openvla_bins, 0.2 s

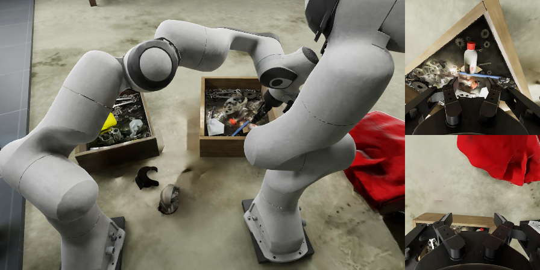R 464 -234 901, 0 70 71, 6 71 -70, 85. L 228 -80 990, -28 48 83, -56 62 -55, 58. Camera 794, 0 -71 -71

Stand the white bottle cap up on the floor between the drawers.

128 128 128 128 128 128 255 128 132 132 129 128 129 173
